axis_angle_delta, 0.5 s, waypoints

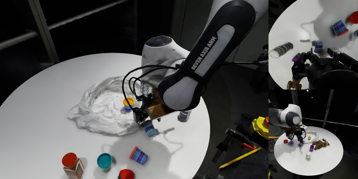R 479 77 67, 0 0 -100, 44 90 0, 70. Camera 254 444 608, 49 -58 -65, -77 -64 0

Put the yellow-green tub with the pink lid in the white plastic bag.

position: 0.4 0.2 -4.7; rotation: 0.10 0.38 -0.92 0.6; gripper: 6.5
